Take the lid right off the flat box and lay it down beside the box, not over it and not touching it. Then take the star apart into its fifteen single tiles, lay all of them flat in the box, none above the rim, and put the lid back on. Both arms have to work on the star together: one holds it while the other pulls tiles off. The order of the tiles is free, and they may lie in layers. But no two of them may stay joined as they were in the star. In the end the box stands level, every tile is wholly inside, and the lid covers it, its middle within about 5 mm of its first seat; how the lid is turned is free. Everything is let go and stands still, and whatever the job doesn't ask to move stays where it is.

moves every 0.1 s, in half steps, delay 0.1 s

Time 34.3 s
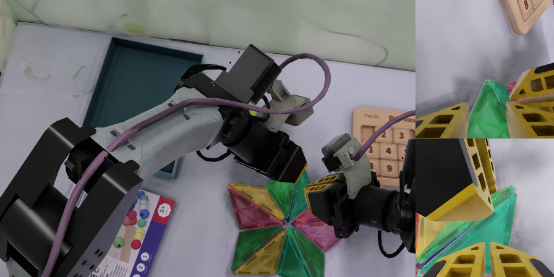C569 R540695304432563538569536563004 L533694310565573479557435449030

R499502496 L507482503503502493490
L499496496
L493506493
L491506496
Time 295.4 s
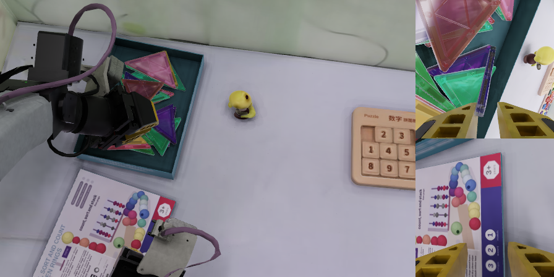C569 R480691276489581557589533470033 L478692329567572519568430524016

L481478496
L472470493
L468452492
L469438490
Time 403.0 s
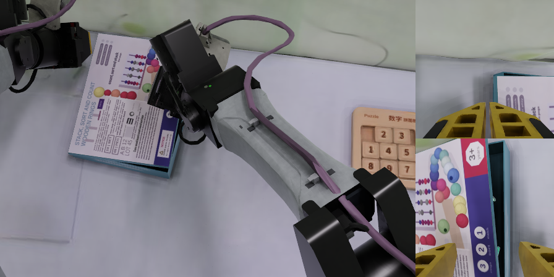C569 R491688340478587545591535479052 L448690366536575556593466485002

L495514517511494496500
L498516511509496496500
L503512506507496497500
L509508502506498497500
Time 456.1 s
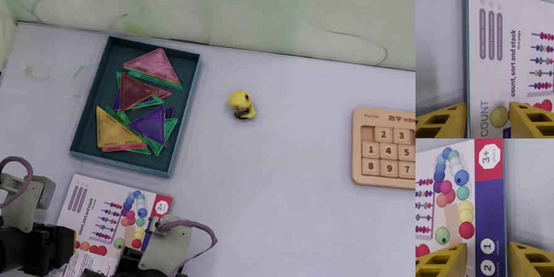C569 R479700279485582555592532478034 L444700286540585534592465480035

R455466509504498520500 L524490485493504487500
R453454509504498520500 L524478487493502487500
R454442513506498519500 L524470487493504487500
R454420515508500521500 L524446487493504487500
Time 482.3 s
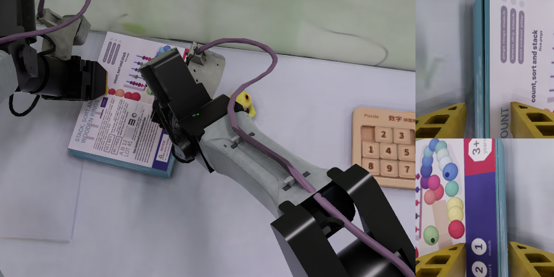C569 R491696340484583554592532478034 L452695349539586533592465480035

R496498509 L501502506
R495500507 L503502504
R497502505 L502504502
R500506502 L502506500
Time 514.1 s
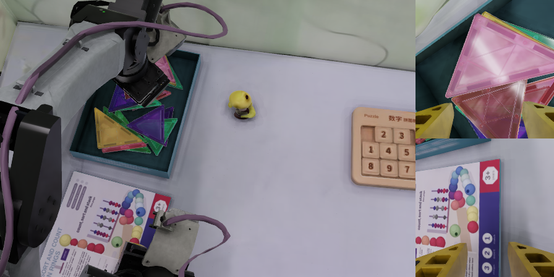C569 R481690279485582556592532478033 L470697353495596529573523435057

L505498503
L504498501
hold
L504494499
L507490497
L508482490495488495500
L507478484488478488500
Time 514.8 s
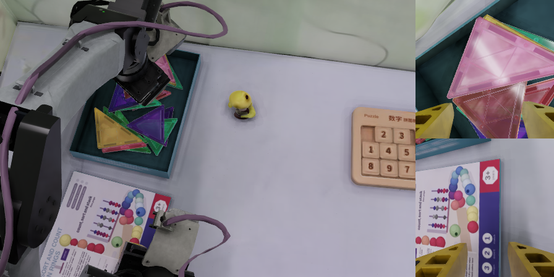C569 R481690279485582556592532478033 L470696354496595529573523436057

L507480472482464483500
L505488460478458480500
L499500445474452481500
L499502441474452483500
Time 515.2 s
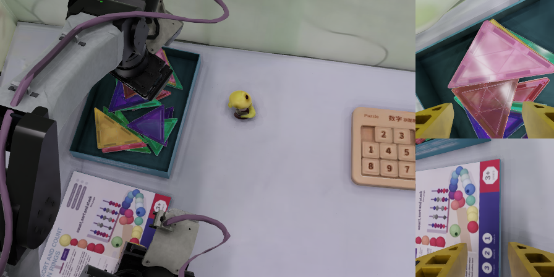C569 R481690279485582556592532478033 L471693351499597523584514448057

L497498456481462487500
L496500458485464487500
L494508458485466487500
L494514458485468487500
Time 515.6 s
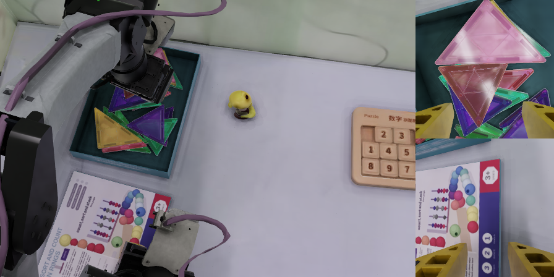C569 R481690279485582556592532478033 L472692347501598520592507461057

L495520466488472490500
L497522472491474494500
L498520480493480495500
L501518485493486497500
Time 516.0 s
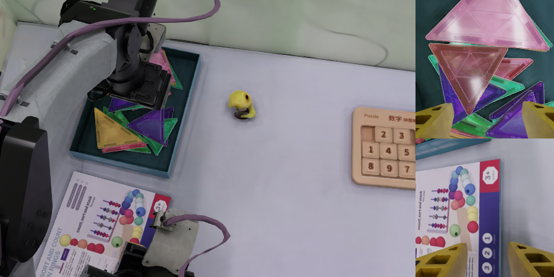C569 R481690279485582556592532478033 L471694343503599517596502473057

L504518487496492499500
L502516487496494499500
L499516486494496499500
L498512488494498499500
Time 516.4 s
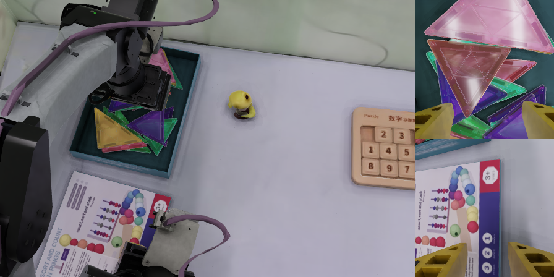C569 R481690279485582556592532478033 L471695343503599517597501477057

L500510488494498499500
L500510488494498499500
L500510488494498499500
L500510488494498501500
L500510488
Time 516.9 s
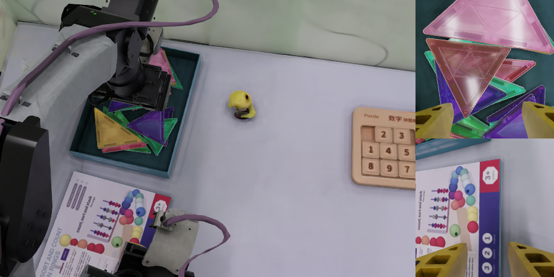C569 R481690279485582556592532478033 L471695343504599517597500478057

L498508490
L497508493
L499506494
L499506496
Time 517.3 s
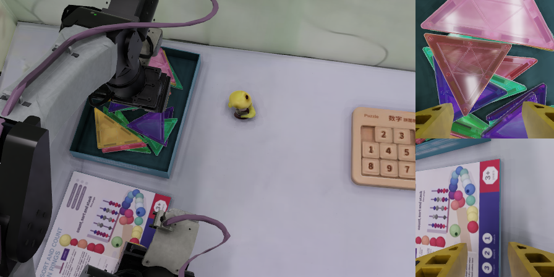C569 R481690279485582556592532478033 L471695342503599516598500478057

L499506496
L500504498
L500504498
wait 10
L504504499
L506506499
L510504498
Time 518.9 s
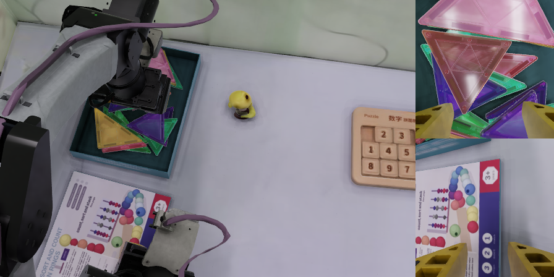C569 R481690279485582556592532478033 L471696342503599515598500478057

L509504496
L511502494
L511502492
L513500491
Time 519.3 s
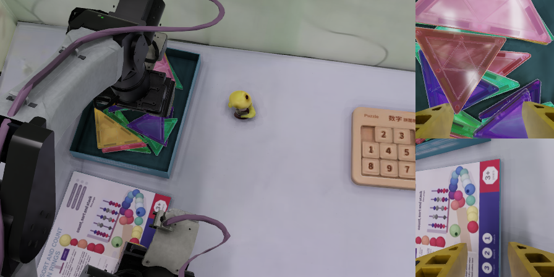C569 R481690279485582556592532478033 L473696340503599514597500478057

L513496493
L508492498
L503488506506498497500
L502486510506498497500
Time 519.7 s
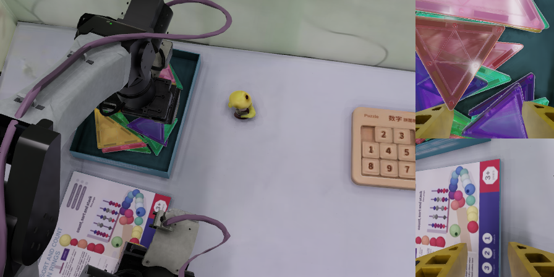C569 R481690279485582556592532478033 L475698338503599512597500478057

L500486510507498497500
L500486510508498498500
L500486510506498499500
L500484510506500499500
L500484510506500497500
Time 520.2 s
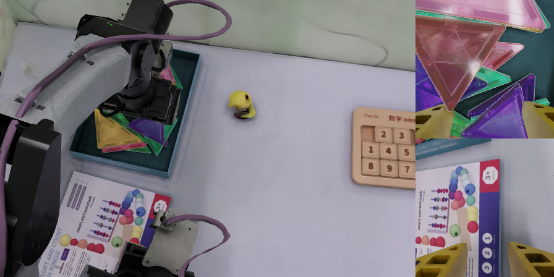C569 R481690279485582556592532478033 L475698338503599512598500478057

L502484510506500497500
L502486508
L503488507
L501492506
hold
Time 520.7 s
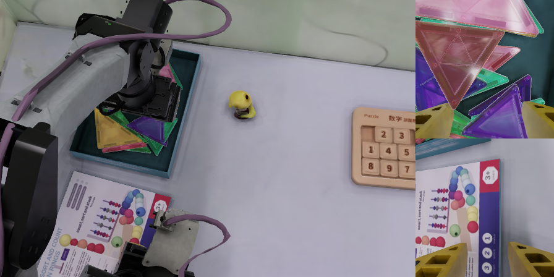C569 R481690279485582556592532478033 L475697339503599514598500478057

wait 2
L496492499
L491484496
L489478494505516505500
L488476492510530510500
L486482491513542516500
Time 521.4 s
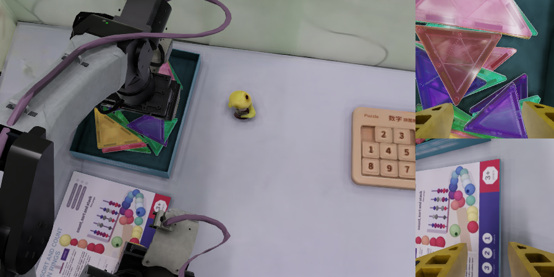C569 R481691279485582556592532478033 L475693339505598518596500473057

L486492489514550520500
L484500491514552522465
L487500494514556522465
L489498498516556521482
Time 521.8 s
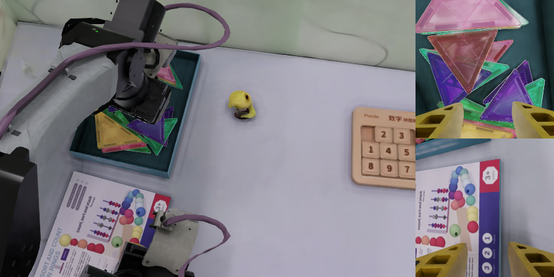C569 R481691279485582556592532478033 L473690338502597524588510453023

L492498500518558521500
L492500502518558521500
L492502502518558521500
L495502505518558521500
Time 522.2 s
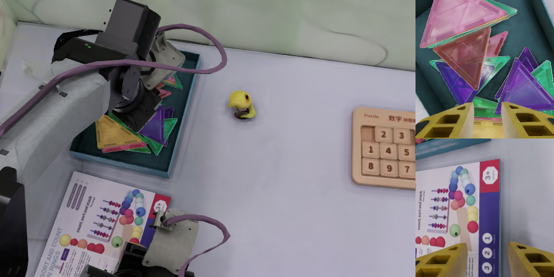C569 R481691279485582556592532478033 L471689338502595532571521433022

L495504505520556520500
L493504507520556520500
L493506507520556520500
L494506509520556520500
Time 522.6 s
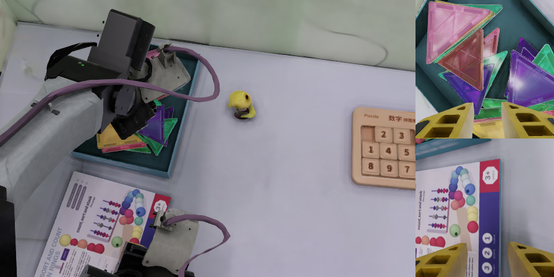C569 R481691279485582556592532478033 L471688338504592539551531420022

L496508509522556518500
L494510511522556518500
L494510511522556518500
L499510515521558516500
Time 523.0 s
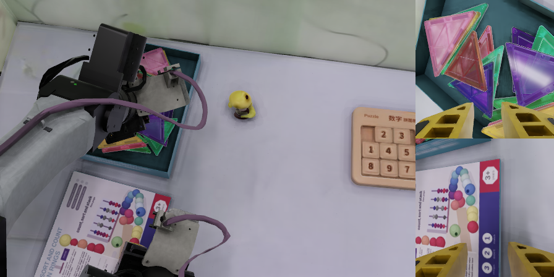C569 R481691279485582556592532478033 L469689338506589546526543413022

L502512512519558515500
L504514511519558515500
L504516511521558514500
L508516511521558514500
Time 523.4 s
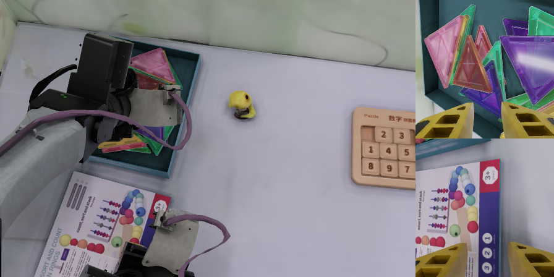C569 R481691279485582556592532478033 L468691339512585551499551414022

L508516511521560514500
L511516512516544509500
L510520510511530504500
L511522506504516499500
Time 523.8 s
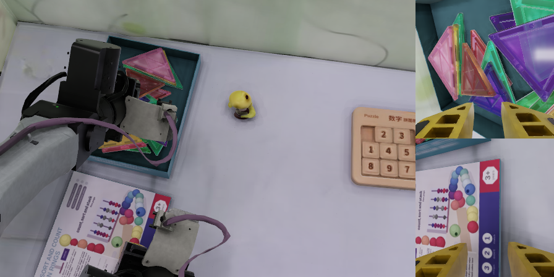C569 R481691279485582556592532478033 L469691341519581555474559423022

L508526498500510498500
L503530495496506499500
L502532491494504499500
L500534490494504499500
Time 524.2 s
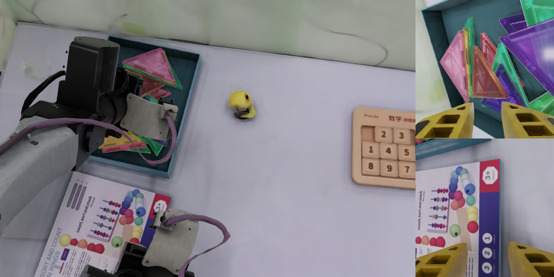C569 R481691279485582556592532478033 L470690342520579557472561426022

L500534490494504499500
L500530490494502499500
L501518496
L502504500
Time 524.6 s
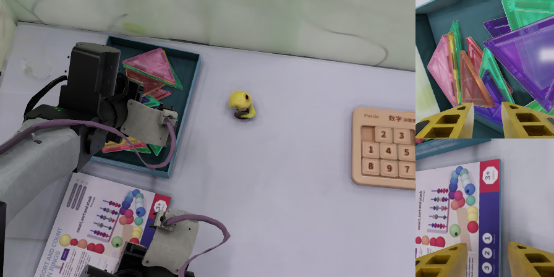C569 R481691279485582556592532478033 L469695341521581554471558424022

hold
hold
hold
hold
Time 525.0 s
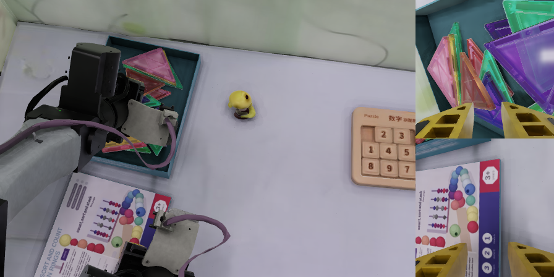C569 R481691279485582556592532478033 L470694341522581555471559425022

L500502502
L501504504502500498500
L502506510506500497500
L505506513507500497500
L505504517509500496500
L506498521513500495500
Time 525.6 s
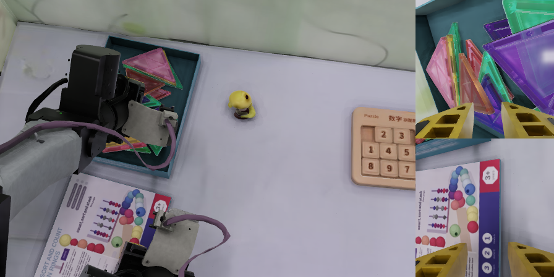C569 R481691279485582556592532478033 L470696342523580556472561426022

L507494523515500495500
L507494523515500493500
L509492525513500493500
L509492525513498493500
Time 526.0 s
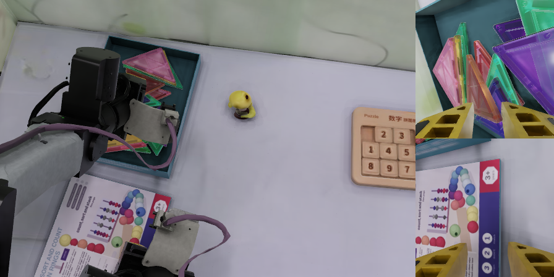C569 R481691279485582556592532478033 L471696344525576561473565429022

L509492523509498496500
L508492521507498497500
L505494515
L505492515
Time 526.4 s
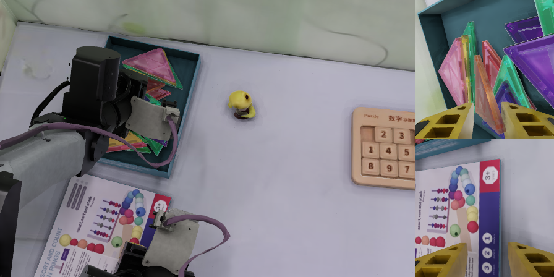C569 R481691279485582556592532478033 L471696346525573563473568432022

L504490511
L504490511
L504492511
L504492511
L504492511
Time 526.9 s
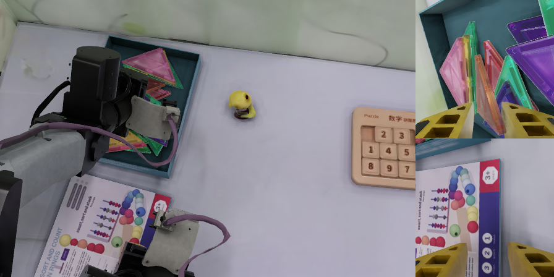C569 R481691279485582556592532478033 L471696347526573564474569432022

L504492509
L503492507
L503492506
L503492506
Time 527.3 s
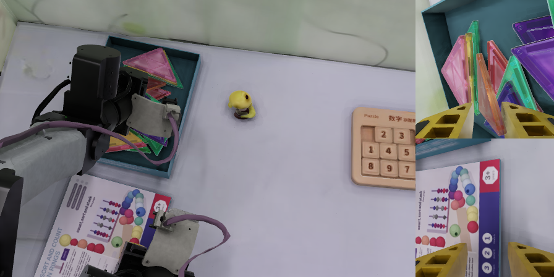C569 R481691279485582556592532478033 L472696348526573564475569432022

L501494504
L501494504
L500496502
L500496502
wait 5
L501496504500500500492
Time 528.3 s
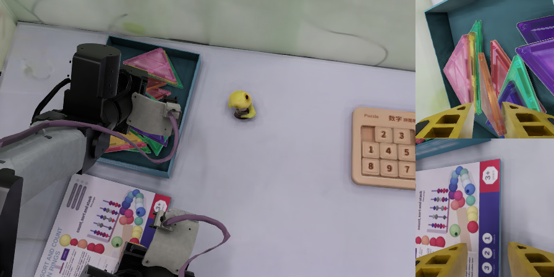C569 R481691279485582556592532478033 L472695348526572564475569432022

L501494506500500500492
L501492506500500500491
L501496504500500500495
L500498502500500500488
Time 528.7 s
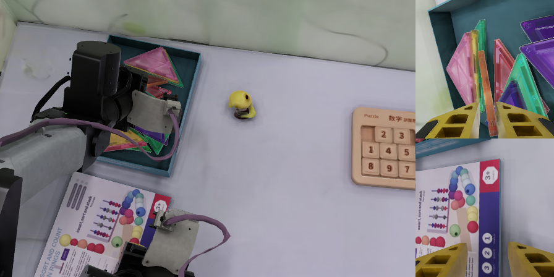C569 R481691279485582556592532478033 L472695349526572564475569432011

L502498502500500500490
hold
hold
hold
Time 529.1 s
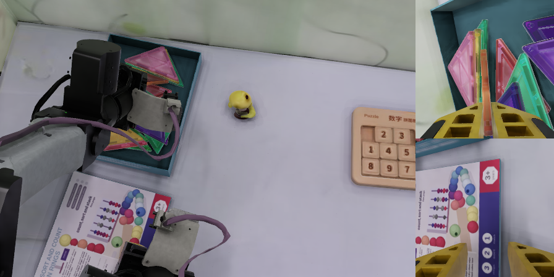C569 R481691279485582556592532478033 L472694349526572565475570433005

L497496494
L496490491
L493472485
L492454479
L491436477
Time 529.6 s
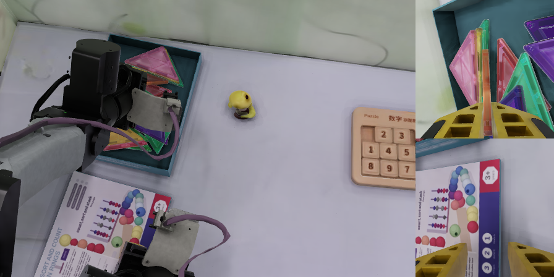C569 R481691279485582556592532478033 L472692348526572565475570433005

L493428477
L494452479
L494482479493502503496
L493508477491502504496
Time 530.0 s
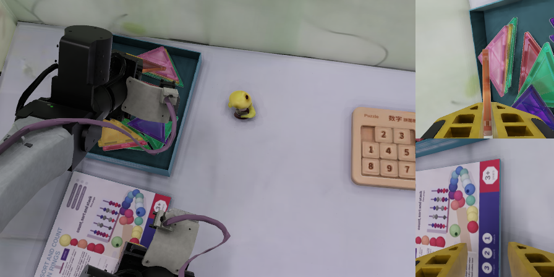C569 R481691279485582556592532478033 L472681349527569568476573436005

L494514479491502504496
L495510483493502503496
L495508483494502503496
L495506487
